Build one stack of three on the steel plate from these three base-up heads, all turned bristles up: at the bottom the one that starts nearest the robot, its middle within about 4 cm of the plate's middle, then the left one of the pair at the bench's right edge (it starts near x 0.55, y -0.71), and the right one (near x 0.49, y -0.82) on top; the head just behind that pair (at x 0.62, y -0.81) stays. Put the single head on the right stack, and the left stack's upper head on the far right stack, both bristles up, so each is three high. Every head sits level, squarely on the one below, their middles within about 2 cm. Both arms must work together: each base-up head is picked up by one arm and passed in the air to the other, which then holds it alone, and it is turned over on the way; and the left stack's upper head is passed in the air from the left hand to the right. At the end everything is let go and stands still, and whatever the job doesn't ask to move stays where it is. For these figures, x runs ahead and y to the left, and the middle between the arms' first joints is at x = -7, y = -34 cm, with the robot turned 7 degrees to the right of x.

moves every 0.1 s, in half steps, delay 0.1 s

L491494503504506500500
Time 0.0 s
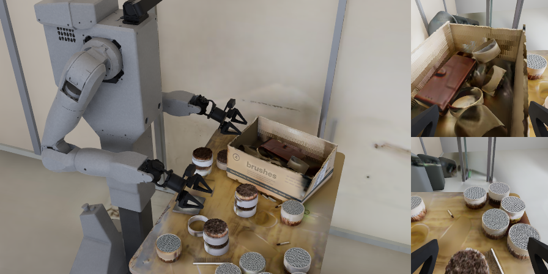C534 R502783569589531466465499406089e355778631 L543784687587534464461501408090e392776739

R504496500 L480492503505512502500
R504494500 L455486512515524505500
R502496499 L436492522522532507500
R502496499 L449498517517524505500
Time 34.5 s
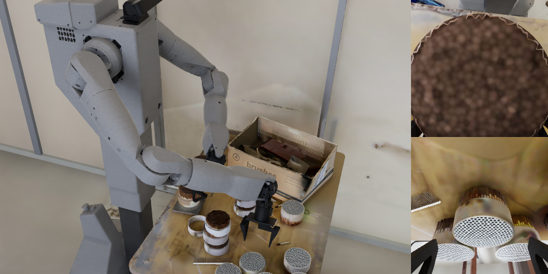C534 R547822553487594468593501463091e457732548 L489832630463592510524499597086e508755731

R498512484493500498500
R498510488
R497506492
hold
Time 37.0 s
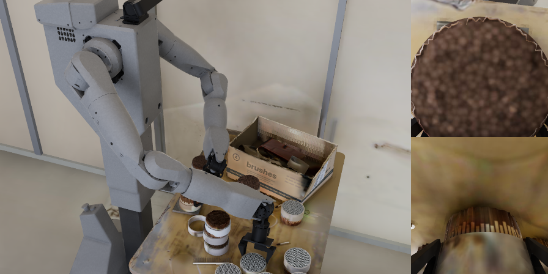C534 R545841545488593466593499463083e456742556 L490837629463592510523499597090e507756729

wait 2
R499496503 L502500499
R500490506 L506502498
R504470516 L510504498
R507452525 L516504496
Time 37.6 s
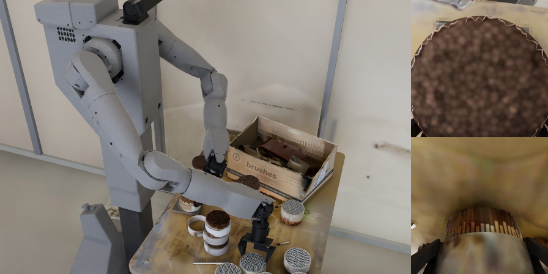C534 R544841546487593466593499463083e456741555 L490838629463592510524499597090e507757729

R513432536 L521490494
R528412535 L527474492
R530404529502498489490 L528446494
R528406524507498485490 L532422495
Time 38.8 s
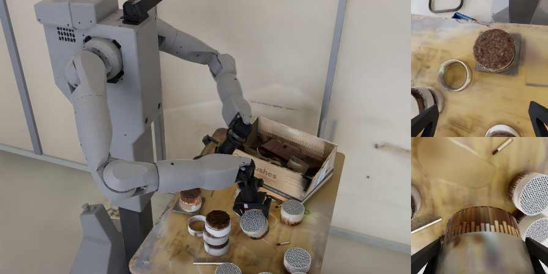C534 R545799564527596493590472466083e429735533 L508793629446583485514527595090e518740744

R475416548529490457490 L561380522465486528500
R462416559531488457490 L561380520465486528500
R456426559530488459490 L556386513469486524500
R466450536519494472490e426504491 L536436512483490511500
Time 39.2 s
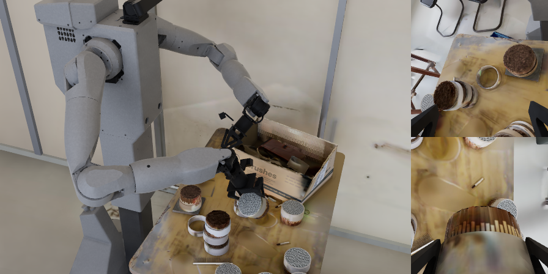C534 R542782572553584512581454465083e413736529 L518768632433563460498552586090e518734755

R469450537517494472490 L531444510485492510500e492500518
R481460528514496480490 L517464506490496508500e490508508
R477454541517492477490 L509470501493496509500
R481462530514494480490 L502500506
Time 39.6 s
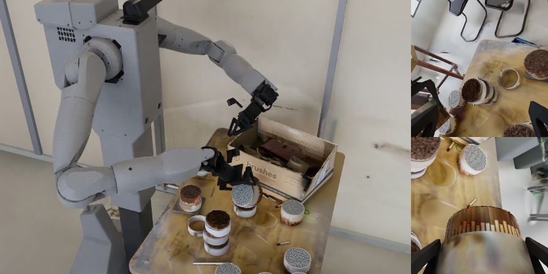C534 R536774578565572524574445461083e399736528 L525756633432553450489560579090e517733759

R475452537516494473490 L506488504495498504500
R475468531512496481490 L505488502
R472460538516494475490 L503494503
R478468532514494480490 L503500503
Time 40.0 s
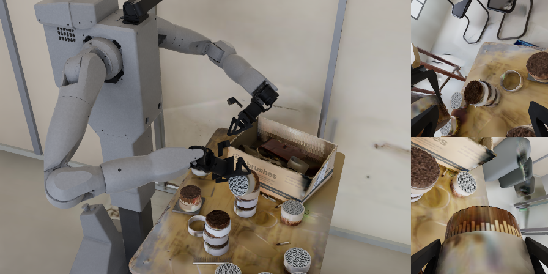C534 R532767584575558533566438458083e391736528 L525755632431551449488562578090e517733759

R472452540517494472490 L503498503
R474468533514496480490 Le495512498
R467458544517494472490 Le492512496
R473476536514494480490 L498504501
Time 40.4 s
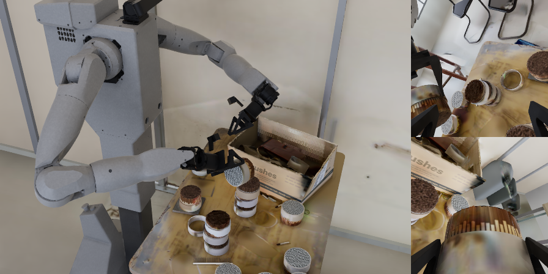C534 R527760591582541540557433453083e383735528 L526754633431551448488562577090e517734759

R464462547519494472490e458508513 L496508501
R472476534515496482490e468510512
R460458553522494466490 L504496499
R442464575528490460490
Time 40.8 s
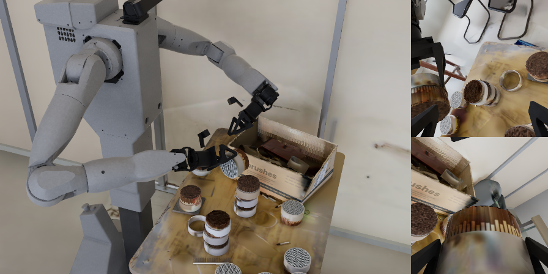C534 R522755598586523546547430447083e376735530 L525755633431551449488562578090e516734760

R429474586531488457490
R428490587532488458490
R436510581533488456490
R443526577533490456490
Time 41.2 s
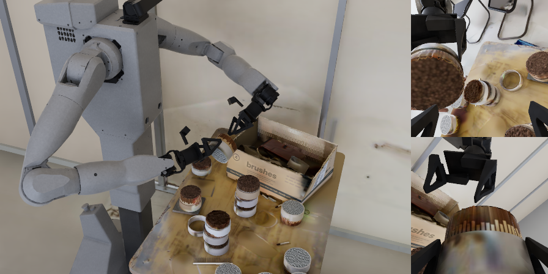C534 R509750613583487554530428437083e368741536 L525755633431551449488562578090e516734759

R465544556529492464490
R487532528520496480490
R495534521519498476490e501566572 Le496510495
R498514511516498473490e508554561 Le494510496
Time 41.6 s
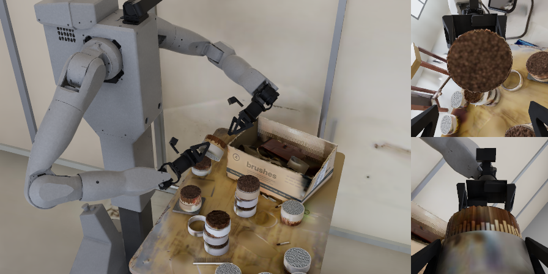C534 R500760623573459554519435426083e365756551 L526754633431551449488562578090e516735759

R500526511514498480490e513548553
R503514509510500492490 L496504500
R502494506505498496490
R505482496
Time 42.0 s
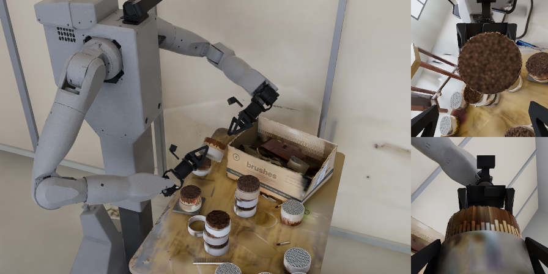C534 R500766626570451552515438423083e366762557 L525755633431551449488562578090e516736759

R506484493
R507486495
R505486496
R503488497
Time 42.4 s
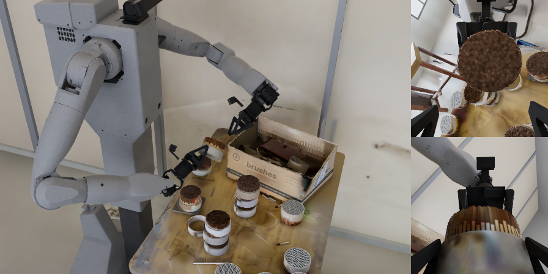C534 R500765625570451552515438423083e366762557 L525755633431551448488562578090e515736759

R501492497
R500496500
hold
hold
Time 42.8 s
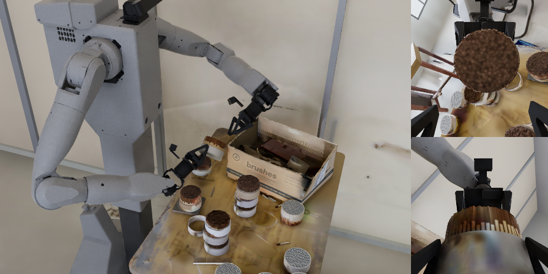C534 R501764625569450552514438422083e366762557 L525755633431551448488562578090e515736759

L496508495
L492516490
L478534476
L470546466
L461552463
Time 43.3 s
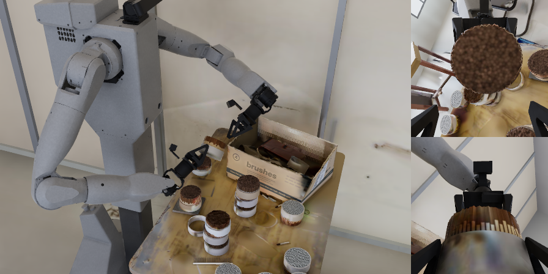C534 R501764625569450552514438422083e366762557 L523760629432552448488562577090e514739757

L457548465
L462530473e480536480
L466518483e481530488
L467506491
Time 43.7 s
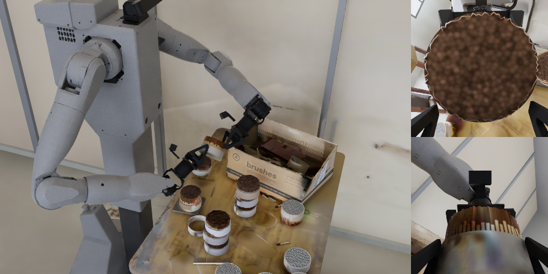C534 R501764625569450552514438422083e366762557 L517767624431551448488562578090e512744753

L467500497
L478496499
L488498502
L490498502501500502480
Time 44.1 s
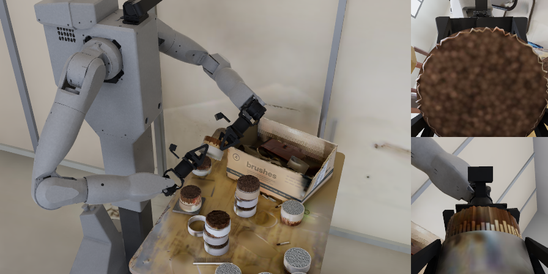C534 R500764625569450552514439422083e366762557 L512767623432552449488562578090e510746753

L490498502499500503480
L492498501499500503482
L492500503499500503482
L492498501499502503482
L494498500
L494498500
L494500502
L496500501
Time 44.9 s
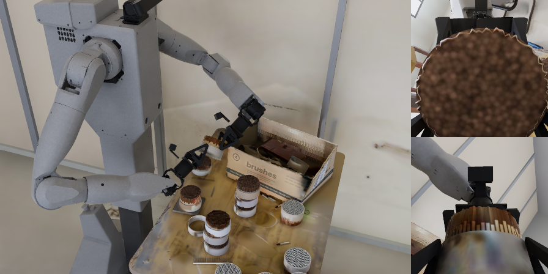C534 R500764625568449553515439422082e366762557 L512767624432552448488562578090e510746753

hold
hold
R503500497500502500514
R503500497500502500509
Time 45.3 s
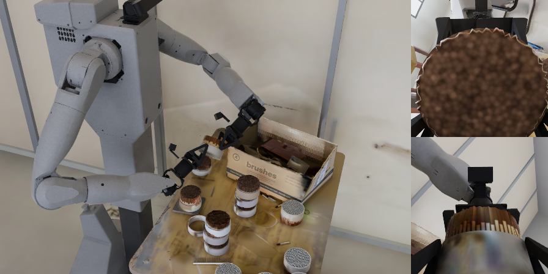C534 R500764626568449553515439422083e366762557 L512767624431551448488562578090e510746753

R503500497500502500507
R501502497
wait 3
R491498499 L504500499
R482498498 L506502498
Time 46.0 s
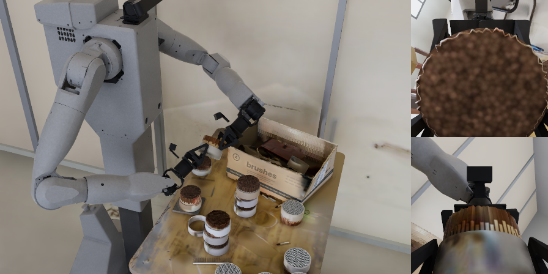C534 R500763625568449552514438422090e366762557 L511767624431551448487562578090e510746753

R465496492499500503500 L513508500501500497490
R446494486500498506500 L518514502505500496490
R443502455496500518500e458414426 L509540512515502488490
R451514431492500531500e462386403 L497560516523506481490
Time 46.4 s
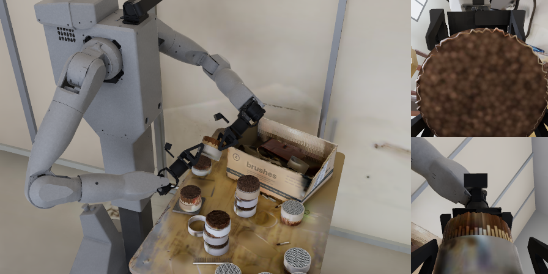C534 R495762622571451551514439422090e362756553 L511768623430551450489561578090e510747752

R470532396487502545500e477358385 L475580518533510475490
R482544370483502558500e487334379 L460584513536512470490
R495560353482502566500e499324381 L451586505537514467490
R503574335481502575500e510320388 L445588501538514469490
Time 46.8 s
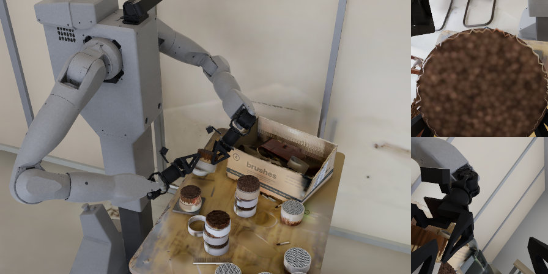C534 R492765606581470550525440424090e358738538 L503790629441576475508536593090e510749748

R512584321479502582500e518326399 L451588499538514469490
R520590307479504587500e525338412 L454584498536512470490
R525594303477504587500e529362429 L466570494528510472490
R530592299478506585500e532396448 L478558491523508476490e520492444
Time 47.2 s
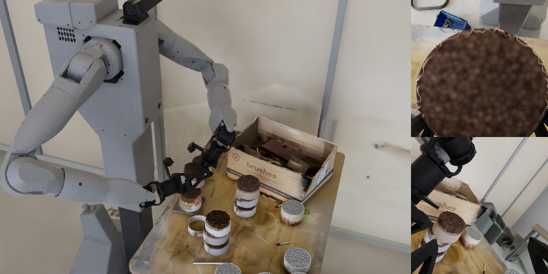C534 R495778584586508550546448428090e360721527 L491809630456590502522508597090e510752739

R532582311479506576500e531442467 L495534493516504486490e530478459
R535568342482506562500 L514514491508502488490
R535564381487504552500 L527494486501498491490
R530568408492502548500 L519496493
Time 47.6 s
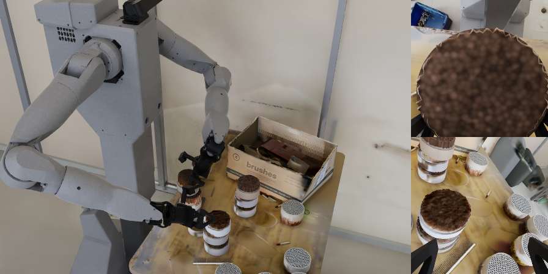C534 R501791552576550541562463431090e365712522 L487814630461592511526500597090e512751732

R521542447495502527500 L513500500e525472497
R521544447495502525500 L513500500e531466497
R513532467497498520500 L522494496
R519546442493502526500 L523490492
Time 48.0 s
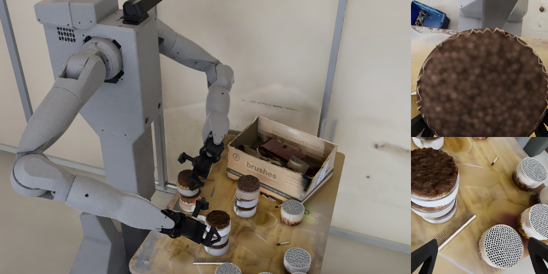C534 R505803537561570536568477430090e372722523 L489814629463592510525499597090e515748731

R515536460496500523500 L503502501
R525542457495502525500 L492508507
R517540466495500521500 L495504504e515482499
R519548459496500525500 Le515484499
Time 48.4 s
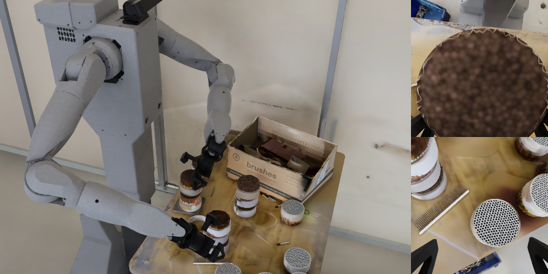C534 R508810527549581531569486429090e381729525 L488815629462592511525499597090e516747731

R514540469498500522500 L509494497
R521550465495502525500 L507494495
R520562467494500530500 L499504503
R520548480497500520500 L495506504
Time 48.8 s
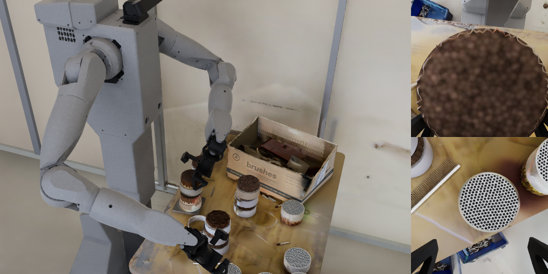C534 R509819520536589528570495429090e390734527 L490814628463592510525499597090e517745731

R516528498500498511500 L496502501
R504512511502496506500 L500500500
R494510500e503510508
R492508503
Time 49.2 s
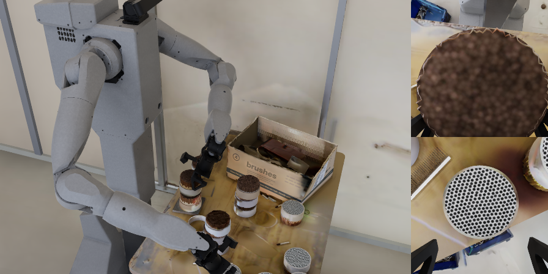C534 R513824519529592527570499428090e398738529 L489814629463592511525499597090e517745731

R494506507
R491510510
R489512510
R494506507
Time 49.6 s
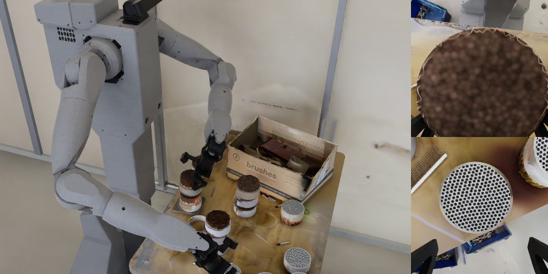C534 R513823518529592527570499428090e398739529 L489814629463592511525499597090e517745731

R499502503
hold
hold
hold
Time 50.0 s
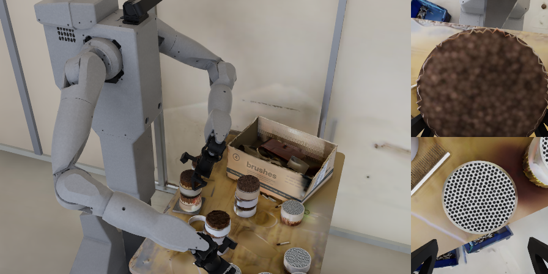C534 R512823518528592527570500428090e398739530 L489814629463592511525499597090e517745731

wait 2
R500512500 L499504498
R500522500 L501508497
R501544504 L501518497498498501490
R503562508 L501526497
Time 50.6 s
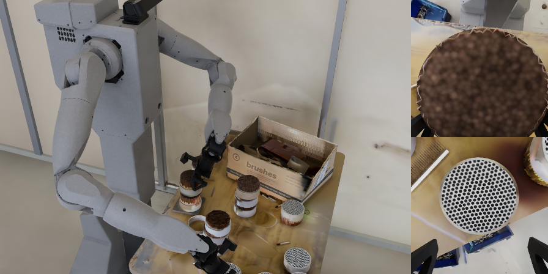C534 R512827518528592527570499428090e400741531 L490815629463592510524499597090e517745731

R507568512 L498530501
R511564517 L496530501
R520542518 L494522500
R522528520 L493512498
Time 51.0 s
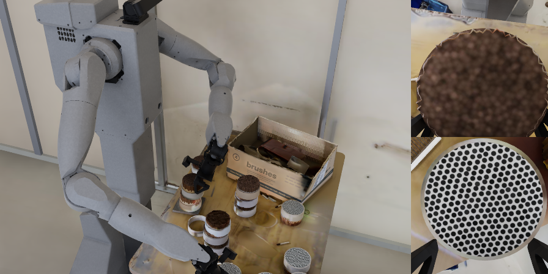C534 R512840520527592528570501428090e404746535 L491820629463593510523499597090e516746731

R524512519 L497506497498502501514
R526502518 L497506499
R522498513 L497504499
R517498511
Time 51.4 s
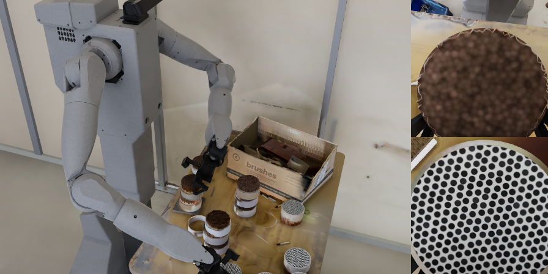C534 R515843523527592527570501429090e406748537 L490820629463592509524500597090e516747731

R511498507499500498480 Le490510502
R506498504499500498480 Le492510501
R503498501500500500487 L494504502
R502498499500502500488 L495504504
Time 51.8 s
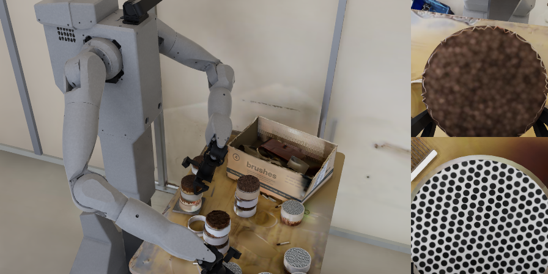C534 R517842524528592528570500429084e407749538 L490820628463592509524501597090e515748731

R501498497500502500488
hold
hold
R502492499 L502502499
R502486499 L504504499
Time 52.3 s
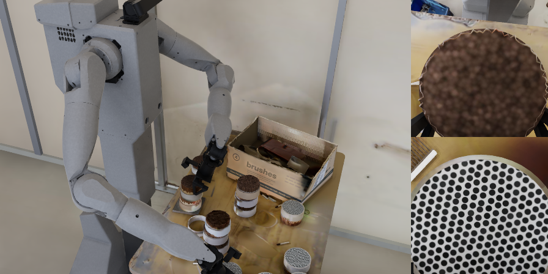C534 R517842524528592528570500428084e407749538 L490820628463592509524501597090e515748731

R501466502508498497490 L510504498
R500450504514498497490 L516504496
R497428497522500496490 L522490496
R495418493528502496490 L528472494
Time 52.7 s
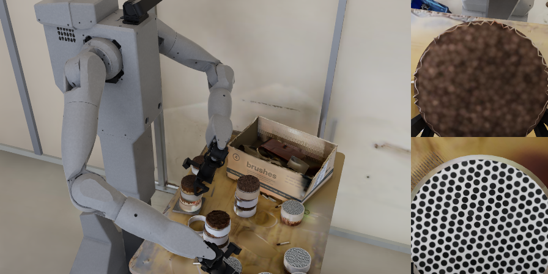C534 R517837527528590534570506429084e406747536 L492821628463592509524500597090e515748730

R488408502534500494490 L528444494
R480406510538500492490 L530420493
R470398522542500493490 L530402489494500496500
R458400524545500494490 L533400492491502493500
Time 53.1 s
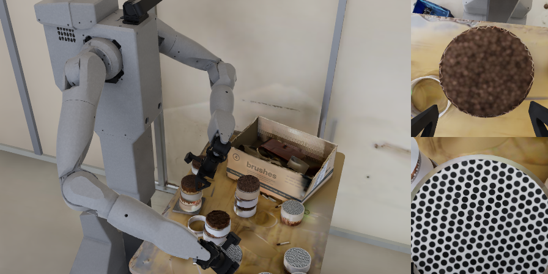C534 R516817528532577555570520431084e401743532 L494811626462592509525501597090e518744730

R446402539547498495490 L530406495478510491500e537438531
R441404548549498495490 L528412494469516490500e533440543
R435410560551498494490e427492499 L531416497461518487500
R430418571552500496490e423494505 L531422493457518486500
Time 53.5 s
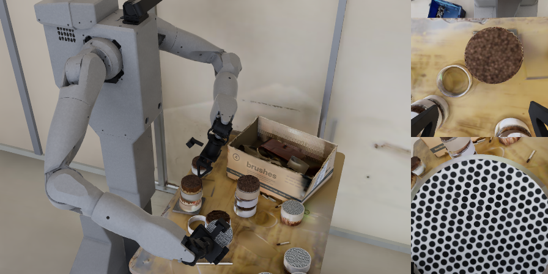C534 R506794536535550579572539443084e389738530 L498790623468594492535520591090e523735737

R429424590556500496490 L525430497457522486500
R423422609563496496490e419496511 L519434499457522486500
R430422622564496493490e423504518 L521432494457520486500
R437422630566498493490e429514526 L521430494457520486500
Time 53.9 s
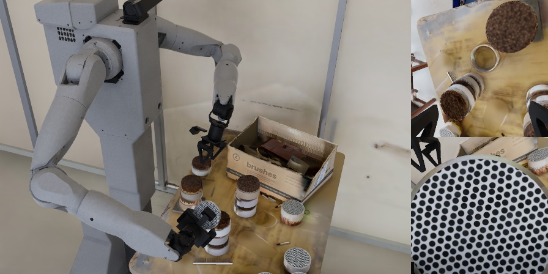C534 R497783549537526589573551455084e379738531 L501777621473591469550541576090e523731746

R452426641570498493490e440534539 L518434496457520488500
R463430648572498493490e450552555 L516438496457520488500
R481442650567498492490e470576569 L517438494457520488500
R497456642561498492490 L517438494457520488500
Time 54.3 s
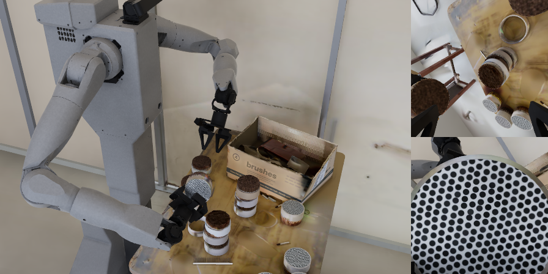C534 R491770571537486592576561478083e370744537 L504763618474579445565557551090e521730756

R513462617553498493490 L514438491457520488500
R522456601548500493490 L513440489459520487500
R523462568533500492490 L510448486462520489500e501480521
R516472543521500494490 L508454482464518490500e509472514
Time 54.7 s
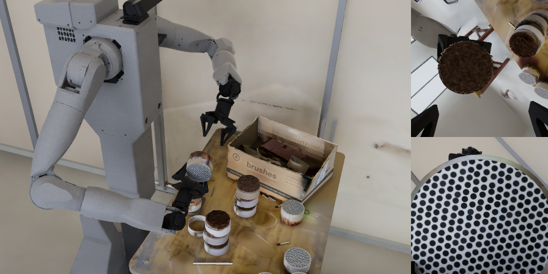C534 R492765594536455582577563500083e369759552 L505750615469561427575563520090e518731761

R509482514509500497490 L517468487477510489500
R504486499 L523468487482504492500
R501490497 L509488495492502496500
R501490497 L506498500e508484504
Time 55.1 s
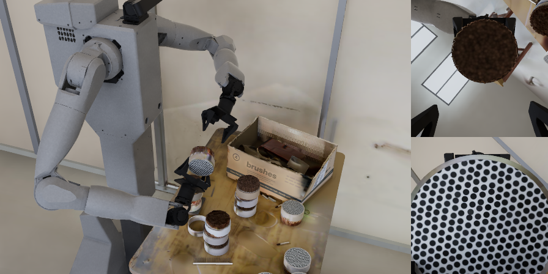C534 R494764598536450579578563504083e370762556 L506744612465550420580561503090e519728762

R500490496 L506498500e508482504
R500490496 L507496502
R499492498 L513488501
R500494500 L510494503
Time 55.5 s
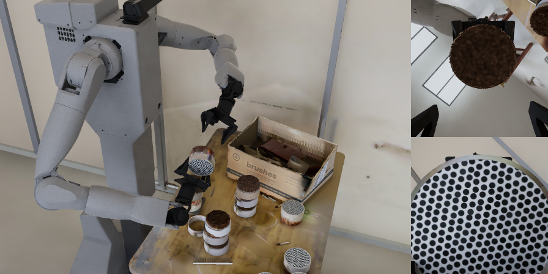C534 R494763598536450579578562504083e371762556 L506745612466550421580560504090e519727763

L505498502
hold
hold
hold
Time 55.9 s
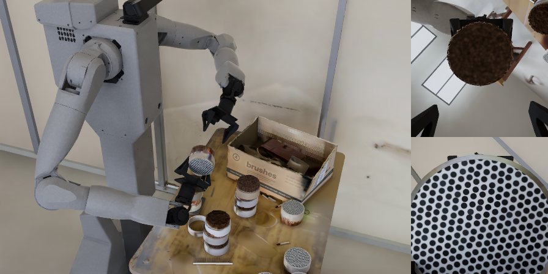C534 R494763598535450579578562504083e371762556 L507744612466550420580560504090e519727763

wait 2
L497506491
L495510481
L487520458
L479524437e521510441
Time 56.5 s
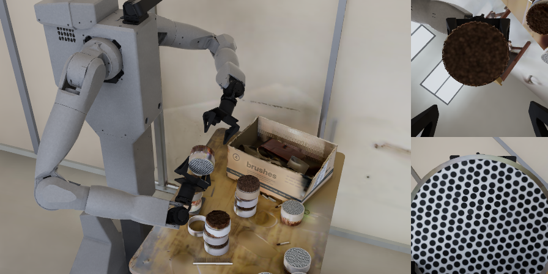C534 R494763598535449579578562504083e371762556 L508746611467551420580560505090e520727761

L471526432e523510434
L474524435
L483514449
L479522465
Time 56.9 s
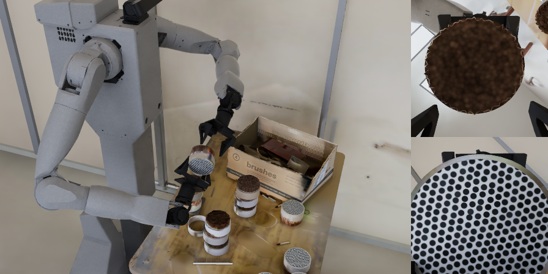C534 R494763598535449579578562504083e371762556 L504751598467550420579560505090e522730751

L477526483
L478524493e502502493
L485522499e502498499
L488514502
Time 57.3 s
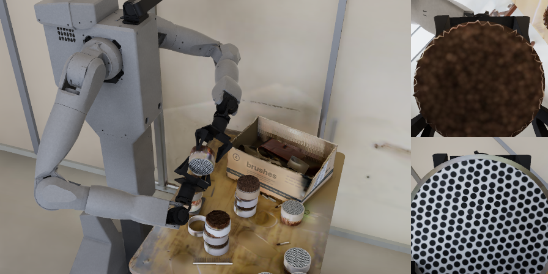C534 R494763598535450579578562504083e371762556 L500755595466549420579561504090e523732747

L491510503504502499480
L492510503504500499480
L492510503502500499481
L492510503502502499481
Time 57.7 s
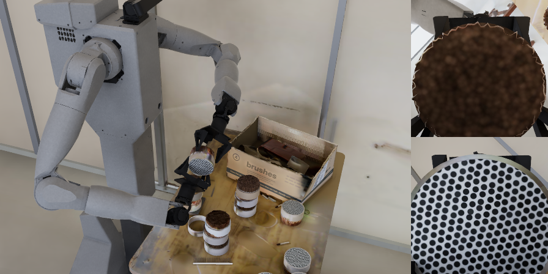C534 R494763598535450579578562505083e371762556 L500755595467549419579561504090e523731747

L494510502502502499481
L494508502
L494508502
L494508502
L496506501
L496506501
R500500500500500500514 L494506502
R500500500500500500508 L495508504
